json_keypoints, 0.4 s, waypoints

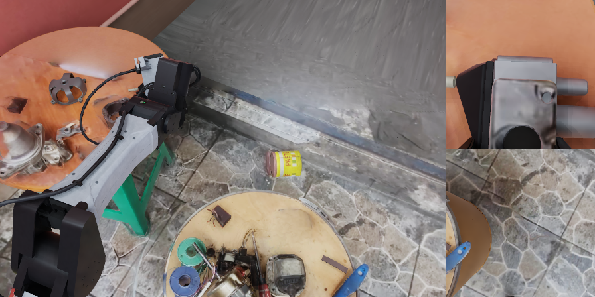R 274 -360 292, 45 0 -90, -1 -100 0, 98. L 644 162 101, 76 28 -58, 34 -94 -2, 37. Camera 100 18 705, 55 -1 -83, -2 -100 0
{"right": {"points": [220.7, -359.2, 399.7, 274.6, -300.5, 292.3, 273.9, -418.7, 292.3]}, "left": {"points": [552.6, 128.3, 170.3, 654.0, 135.7, 100.4, 634.8, 189.1, 101.3]}}

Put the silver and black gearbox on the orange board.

{"right": {"points": [220.7, -359.2, 399.7, 274.6, -300.4, 292.3, 273.9, -418.6, 292.3]}, "left": {"points": [555.4, 130.5, 168.1, 652.1, 159.6, 102.4, 644.6, 178.1, 102.7]}}
